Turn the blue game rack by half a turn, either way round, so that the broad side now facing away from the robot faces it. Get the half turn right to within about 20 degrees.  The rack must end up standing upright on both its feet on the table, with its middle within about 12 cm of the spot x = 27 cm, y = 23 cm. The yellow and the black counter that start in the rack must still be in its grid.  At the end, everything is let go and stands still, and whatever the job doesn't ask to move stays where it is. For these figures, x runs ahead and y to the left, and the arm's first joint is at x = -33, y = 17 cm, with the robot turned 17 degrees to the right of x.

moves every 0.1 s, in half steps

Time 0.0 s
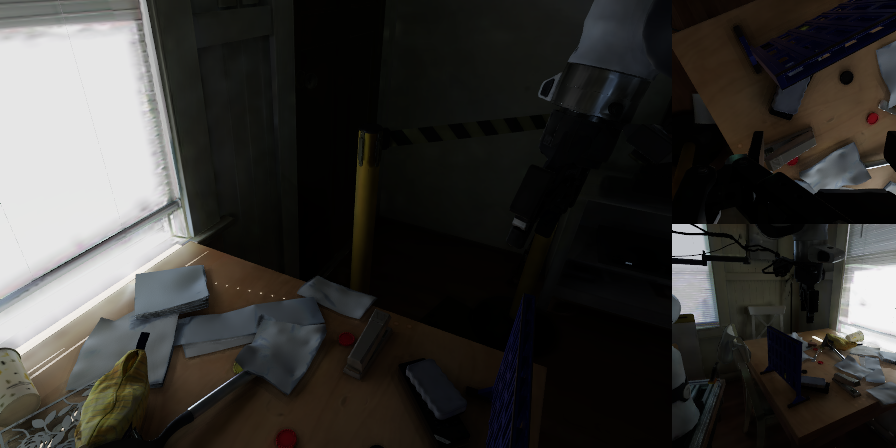C531 R563579364479597488427477436088e665486295

R498500489500516497500
R495502479500532493500
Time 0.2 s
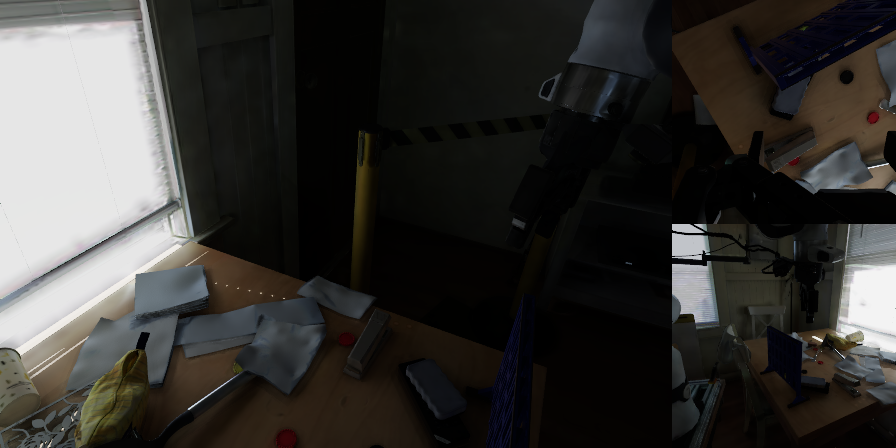C531 R563579364480597488425477438088e665486295

R491504461500546490500
R492506450502552487500
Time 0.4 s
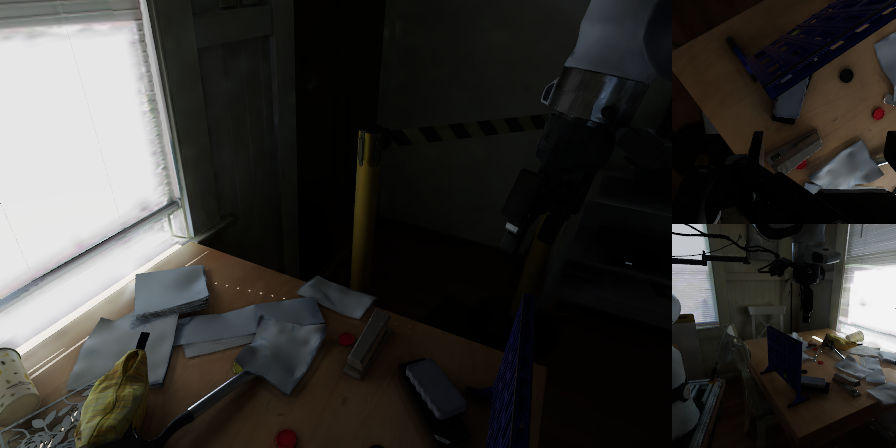C531 R561580360481598489418478447088e665486294

R496506448504556488500
R499506450507558487500
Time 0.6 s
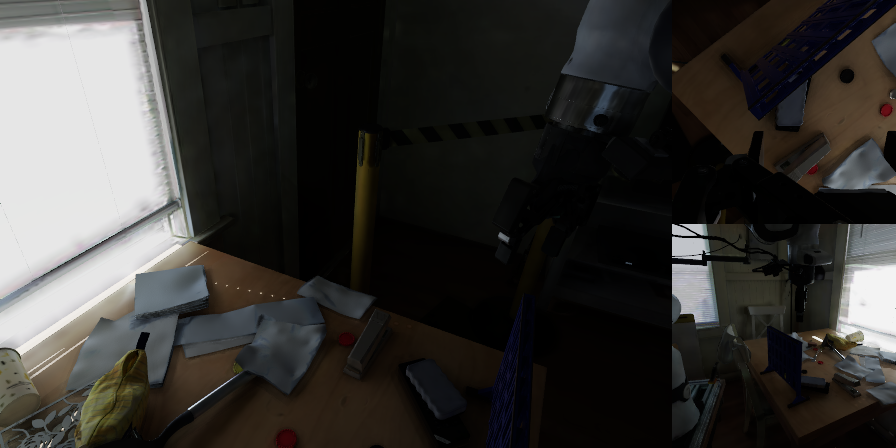C531 R560581355484598490411481458088e664486292

R502508452507560487500
R504510454507560487500
